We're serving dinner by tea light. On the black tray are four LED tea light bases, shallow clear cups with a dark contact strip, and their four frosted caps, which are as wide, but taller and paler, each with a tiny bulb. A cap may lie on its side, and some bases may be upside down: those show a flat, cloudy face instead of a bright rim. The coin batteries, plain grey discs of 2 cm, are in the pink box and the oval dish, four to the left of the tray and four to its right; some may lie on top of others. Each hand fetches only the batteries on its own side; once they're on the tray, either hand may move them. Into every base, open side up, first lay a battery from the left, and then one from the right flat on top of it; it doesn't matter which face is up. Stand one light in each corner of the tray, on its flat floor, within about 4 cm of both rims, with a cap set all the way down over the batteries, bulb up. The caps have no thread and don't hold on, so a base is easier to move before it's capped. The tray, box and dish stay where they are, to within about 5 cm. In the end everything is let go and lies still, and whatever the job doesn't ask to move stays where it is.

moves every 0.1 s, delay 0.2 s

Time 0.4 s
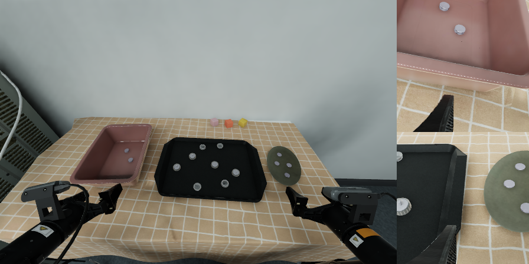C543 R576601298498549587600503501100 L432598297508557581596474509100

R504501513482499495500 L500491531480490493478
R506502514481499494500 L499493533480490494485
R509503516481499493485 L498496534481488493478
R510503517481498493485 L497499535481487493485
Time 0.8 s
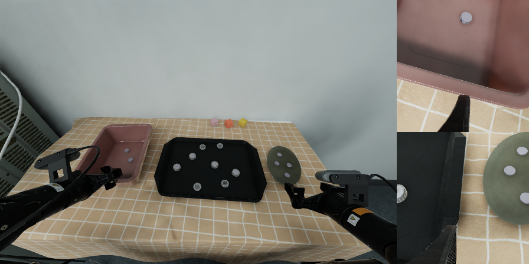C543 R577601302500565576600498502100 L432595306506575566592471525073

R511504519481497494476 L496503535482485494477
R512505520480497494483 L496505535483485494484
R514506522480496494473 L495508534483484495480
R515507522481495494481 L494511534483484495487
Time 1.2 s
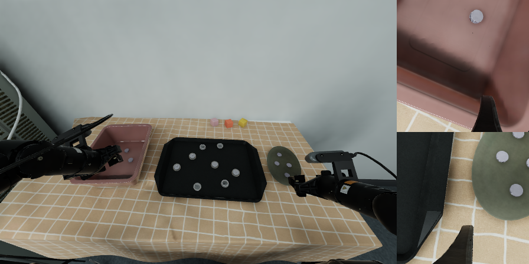C543 R580602308503579561599492506070 L431596317503587550584472545044

R518508523481493494472 L493513534484483496493
R519509523481492495481 L493516534484482496500
R519512523481491497488 L492519534485482497500
R517515522481491498500 L492521533485482498500
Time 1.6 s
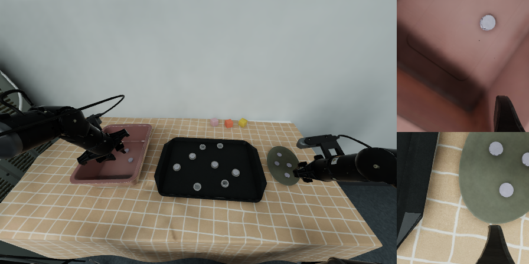C543 R585604316506590542598487514034 L430600329500594533573477565032

R515519518482490500500 L493524530485483499500
R512520514483491501500 L494524525486484499500
R508516508487493501500 L495518516490489500500
R505515505489495502500 L496517510492491500500
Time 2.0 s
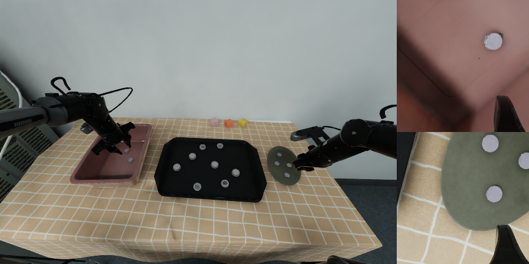C543 R590610323504597524596490527032 L428608339498599517559487580032

R503515503490495502500 L496516508493493501500
R503514502491496502500 L496515506493494501500
R502513500492496502500 L497513504494495501500
R502511499493497502500 L499511502494496501500
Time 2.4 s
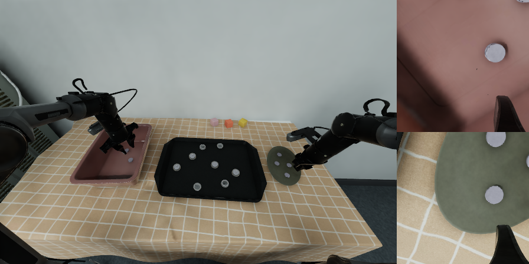C543 R591614324501599514594494534032 L428613343497600509552494585032

R501510499494498502500 L499510501495497501500
R501508499495498502500 L499508501496498501500
R498507499496499501500 L498506500497499501500
R496507500 L498505500
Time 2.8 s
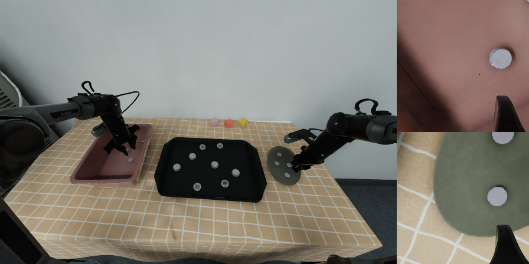C543 R592617325500600509593497537032 L428617343497600504549498587032

R494507500 L498505500
R495506500 L498504500
R496504499 L498503500
R498504499 L498502501
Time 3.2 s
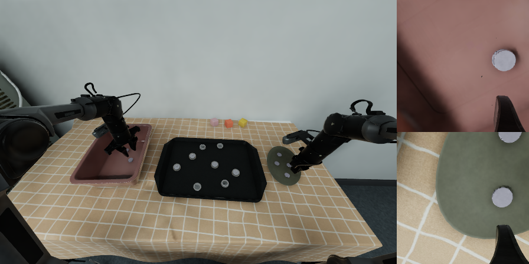C543 R591619325500600507593498538032 L427618343497600503548499588032

R499504499 L498502500
R499503499 L498502500
R499503499
R499503499
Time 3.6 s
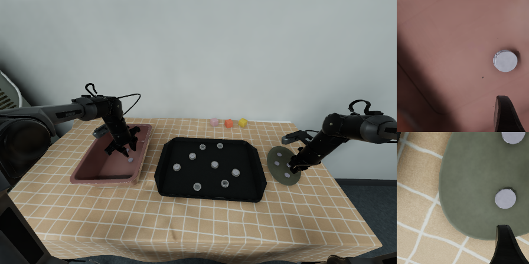C543 R590619325499600506593498538032 L427618343496600502548500588032

R499502499
hold
hold
hold
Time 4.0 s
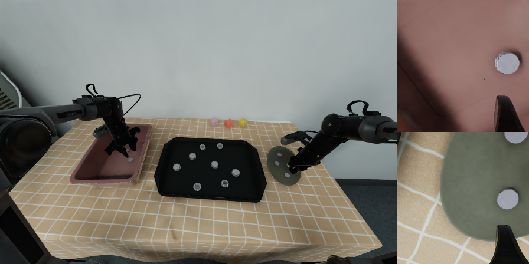C543 R590619325499600506593499537032 L427619343496600502548500588032

L496511502501499500500
L492521503
L490527503500498500500
L490526502
L493521501
L496517499
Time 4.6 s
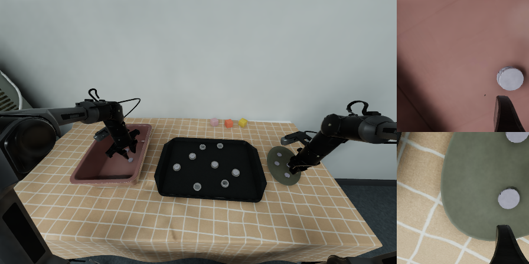C543 R590619325499600506593499537032 L425625344496600502546500589032

L499515497
L500513497
L501512497
L501512497
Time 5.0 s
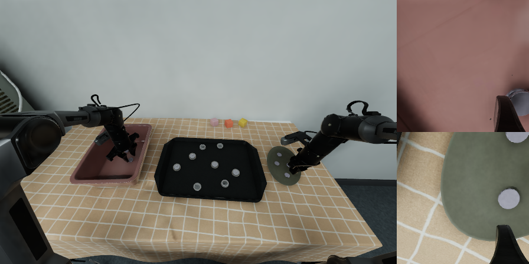C543 R590620325499600506593499537032 L423630344496600502545500589032

L502512496
L502511496
L502508497
L502505498
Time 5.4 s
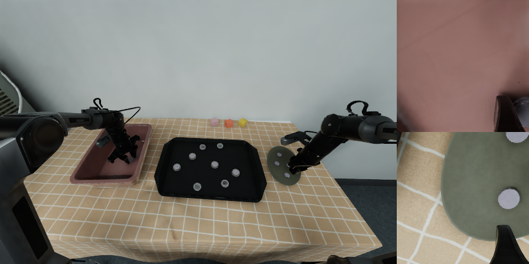C543 R590619325499600506593499537032 L423633344496600502545500589032

L502505497
L502505497
L502505497
L502505497
L502505498
L502505498
L502500497
L502495497
L502495497
L502496497
L502496498
L502496498
L502496498
L502496498
L502496498
L501498498
L500499498
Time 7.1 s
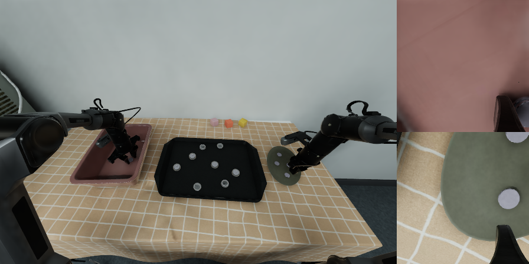C543 R590620325499600506593499537032 L424632344496600503546499589031

hold
L500501498500500500490
L500502498500500500490
L500501499500500500486
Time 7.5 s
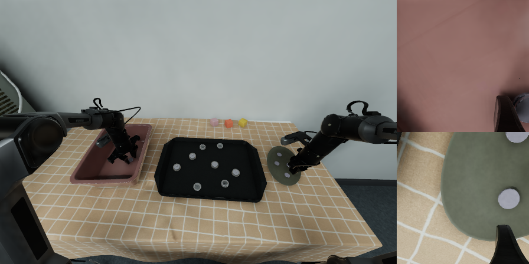C543 R590620325499600506593499537032 L424631344496600502546500589027

L500500501501500500491
L500500502501500500494
L500500502501500500495
L500500502501500500495
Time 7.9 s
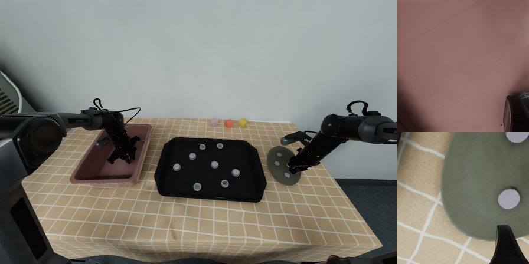C543 R590620325499600506593499537032 L424632343496600501546501589019

L499497504501500500505
L498493505
L500481504
L502471504
L505467501
L508468500
L509474499
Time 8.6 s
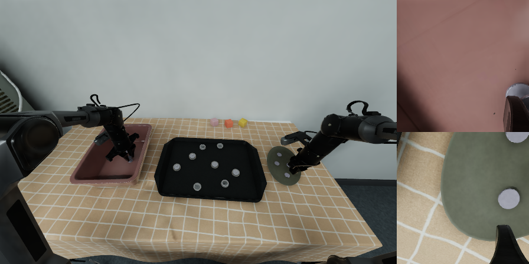C543 R590620325499600506593499537032 L424625344496600502546500589019

L509478498
L506489499
L503498500
L501501502
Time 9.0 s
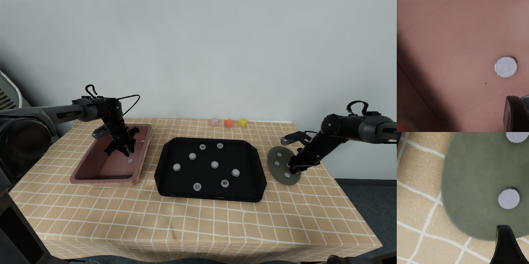C543 R590620325499600506593499537032 L427618343496600502547500588019

L500501502
hold
hold
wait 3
L503485502505501500500
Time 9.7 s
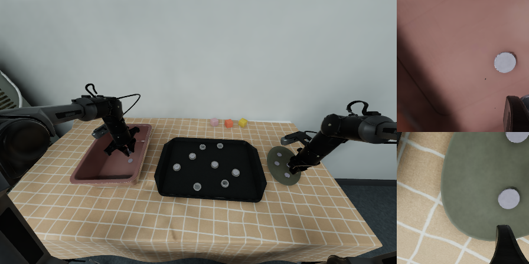C543 R590620325499600506593499537032 L427618343496600502547500588019

L506468503509503500500
L517460505512508500500
L527460506512512500500
L535474506508517501500
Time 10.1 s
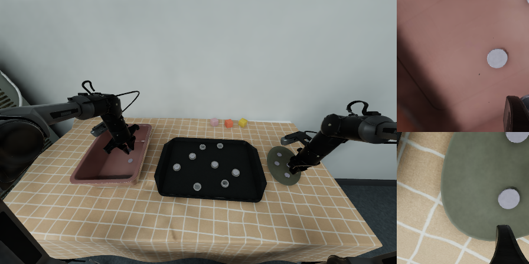C543 R590620325499600506593499537032 L429612344496599509548494587019

L539485507506520502500
L541493508504521503500
L542496509504521504500
L542500510503521504500
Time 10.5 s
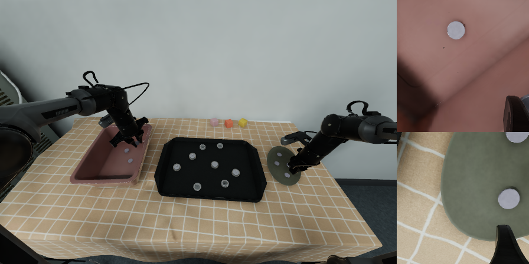C543 R590620325499600506593499537032 L441606346498599517564489576019

L542504509502522504500
L541507509502522504500
L541508509502521505500
L542509510503521504500
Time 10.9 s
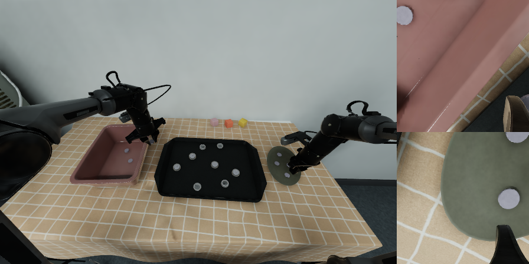C543 R590620325499600506593499537032 L455607348498598518580490559019

L542508510503521504500
L542508510504520504500
L542508510504520504500
L542509510504519503500
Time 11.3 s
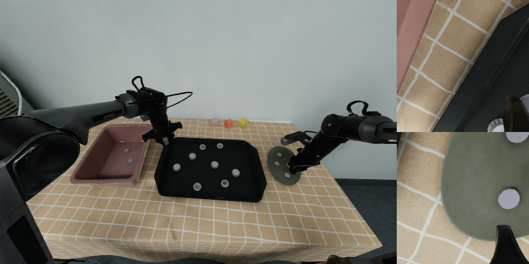C543 R590620325499600506593499537032 L469611350499598520591493540019

L542509510504519503500
L542509510505518503500
L542508510505518503500
L542508510505517502500
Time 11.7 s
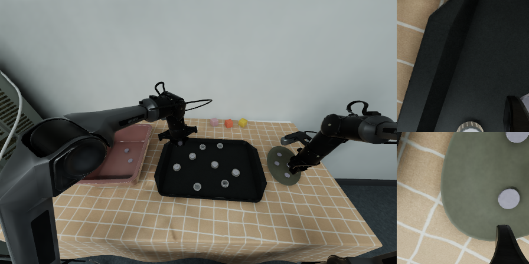C543 R590620325499600506593499537032 L484615353500597523598495519019

L539507509505515501500
L527505507504511501500
L523504506504509501500
L520503507504508501500
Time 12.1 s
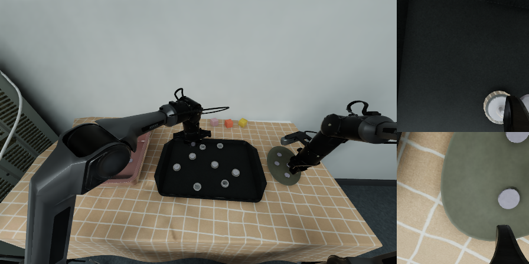C543 R590620325499600506593499537032 L495618354502597526600496505019

L518502506504507500500
L516502505503506500500
L514502505503505500500
L513502505503505500500
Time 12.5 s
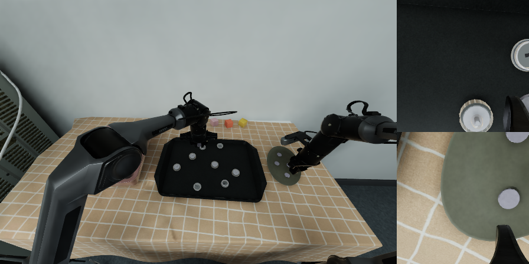C543 R590620325499600506593499537032 L500620356503596528600497499019

L509500504502504500500
L504501505502503500500
L500501506
L498503507
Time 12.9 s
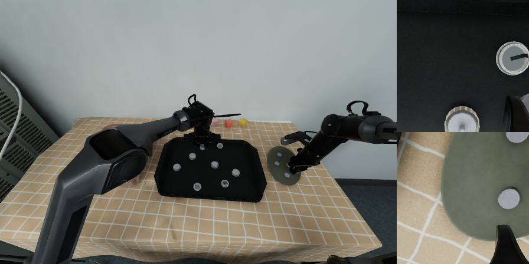C543 R590620325499600506593499537032 L503621356504596528600497496019

L497505508
L496504508501501501500
L497503506
L497500505
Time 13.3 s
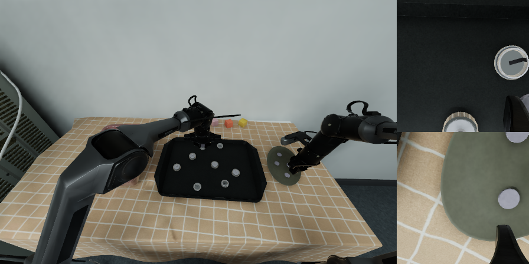C543 R590620325499600506593499537032 L503623357504596529600497495019

L497498504
L498497504
L498497504
L498497504
L498498503
L498499502
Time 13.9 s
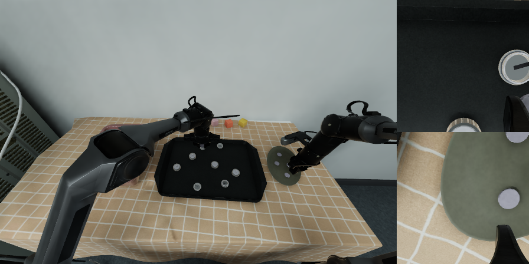C543 R590620325499600506593499537032 L502623358504596529600498495019

hold
hold
hold
hold
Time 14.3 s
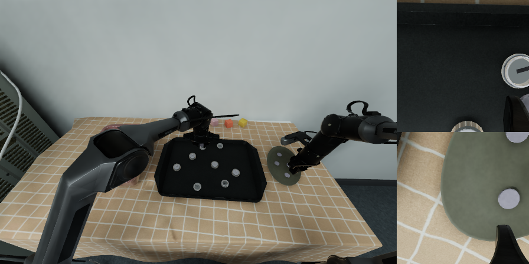C543 R590620325499600506593499537032 L502623359504596529600498495019

R499512503 L502505504
R497521505 L502509507500500501500
R497526507 L502512508
R497523506 L501513507499500503500
R497519506 L500511505
R498512504 L499507503
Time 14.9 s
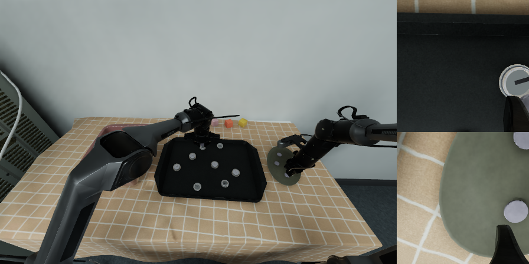C543 R589627326499600505593499538032 L503626361503595530600498494019

R499510502 L500505501
R499509500 L500504501
R499510500 L500505501
R499510499 L500505501
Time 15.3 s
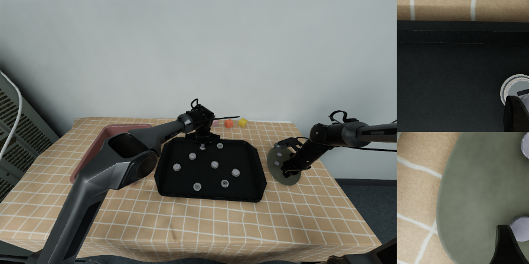C543 R589630327499600506593498538032 L503627363502595530600500494019

R499510499 L500505501
R500510499 L500505501500500500500
R500507500 L500504500
R500507500 L500503499
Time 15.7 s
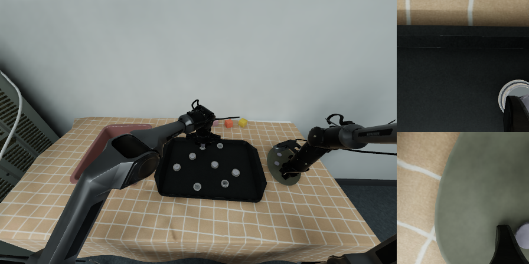C543 R589632326500600505593498538032 L504628363502595530600500494019

R500507500 L500503499
R499507500 L499503499
R499507500 L500503499
R500507500 L499503499
R500507500 L500502499
R500507500
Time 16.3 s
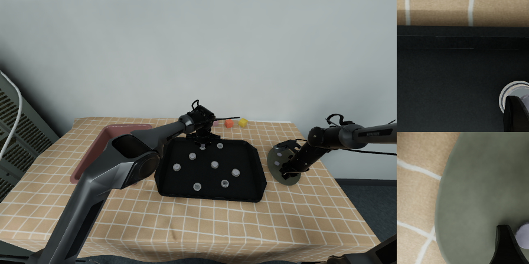C543 R589632326500600505593498538032 L504629363502595530600500494019

R499507500
R500503501501500501490 L501500499500500500514
R500500502502500501490 L502500499500500501513
R500501502501500501486 L502492499500500500508
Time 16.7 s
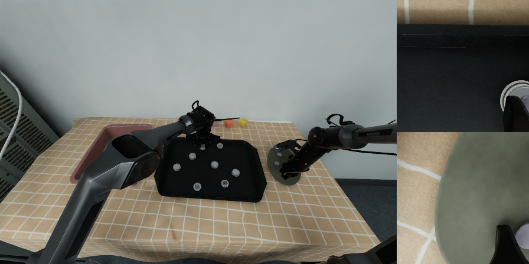C543 R588632327499600506593499538028 L504629363502595530600500494023

R500501500501500500490 L502485499
R501496501500500500494 L500479493499508499500
R501491502500500500495 L497474488498515498500
R496480503503500500495 L496478482496521498500
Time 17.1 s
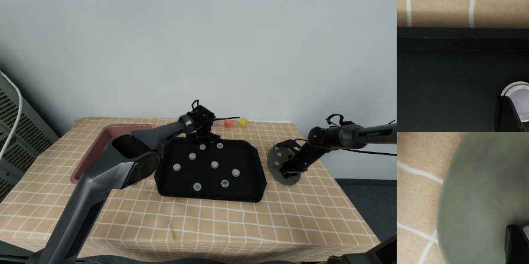C543 R588632327499600507592499538018 L503626362502595530599501490031

R490469505507499499505 L497484479495523497500
R480467511509497500500 L496491478494524497500
R472471514508495500500 L497495478494524497500
R466479515504494501500 L498496478495524496506
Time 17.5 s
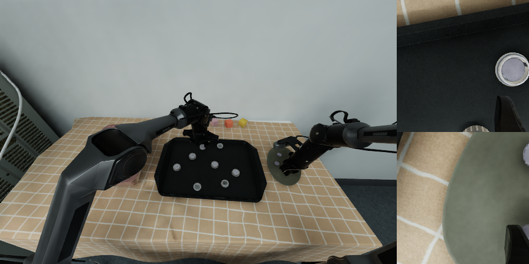C543 R584625329499599513592496540018 L501621356511597522594498465031

R463484517503494501500 L498496478496524495506
R462487517502494501500 L499496478497524494505
R461490517501494501500 L498496478498524493500
R461493517500495501500 L498496479499524493500
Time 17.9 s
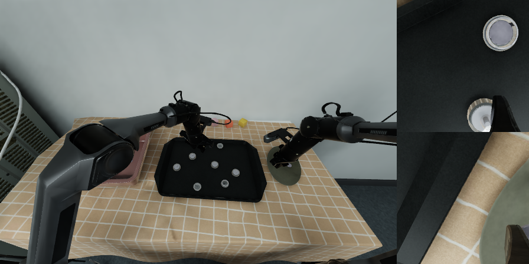C543 R573621333497599516589495546018 L499621350518597514583492445037

R462494516500495500500 L499496479499524492500
R462496516500496500500 L499496479500524491505
R462497516500496500500 L499496478501524490505
R462498516500497500500 L498497478502523490505
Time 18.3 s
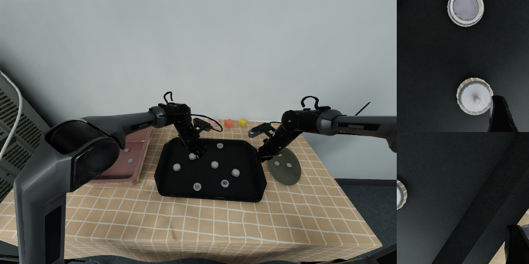C543 R560619339495599516586496551018 L497621343528596506565486425040

R462497516500497500500 L498496478503523489500
R462497516 L498496477505522489500
R463497516500498501500 L499496477506522488500
R463497516 L498497476507521488500
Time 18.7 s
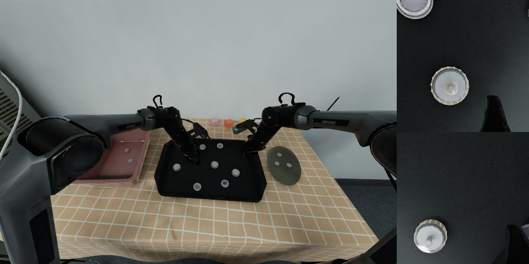C543 R546619344493598516584497554018 L495621336538592499541482411044

R463497516501499501500 L498497475508521488500
R461497516 L497496474509520488500
R462497516502500501500 L497496473510520488500
R462497517502500502500 L496497473510518489500
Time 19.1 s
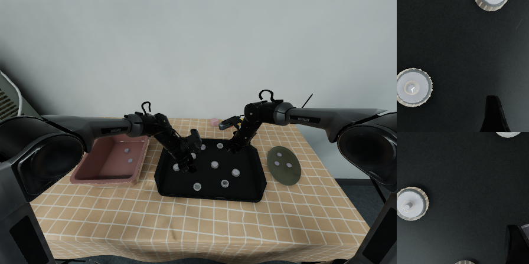C543 R533619349491598516583498555018 L493621327548588496517487402044

R462497517503500502500 L496498474510517489500
R463497517503500502500 L497499477508513491500
R466497515503500502500 L498499481507510493500
R477497510 L500498487504506495500
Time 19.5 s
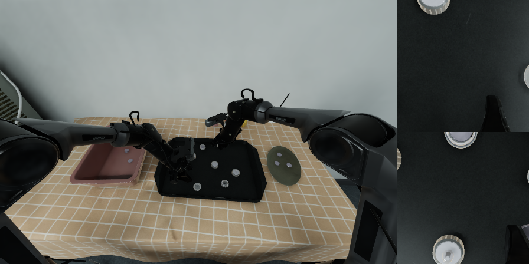C543 R520619354488598519583499555018 L491622319556583496496497400044

R482497509 L505501491501503496500
R484497509502500501500 L508504493
R485497509 L508505493
R487497507 L507504494
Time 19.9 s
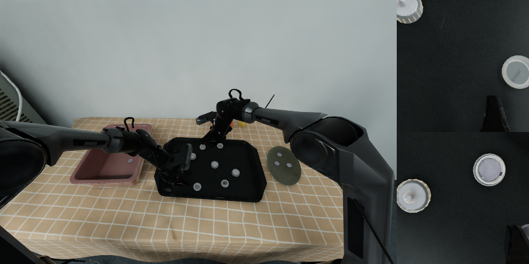C543 R512620358487597520583500555018 L491622316558581496491502400044

R489497506 L506503495
R491498505502500500500 L505502496
R493498505 L504501496
R496500504 L504501496
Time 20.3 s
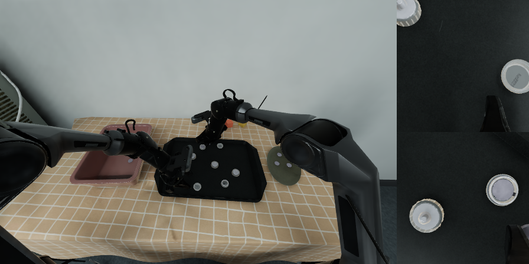C543 R508620359486597521583500555018 L491623315559581497491503400044

R497502506 L504501495
R498503506 L504501496
R498502506 L503500496
R499499506 L501500497
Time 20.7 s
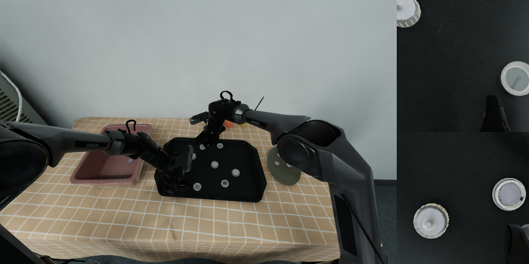C543 R507622359486597520583500555018 L492623315559581496491502400044

R499496505 L501500498
R499495505
R499496505
R499495505
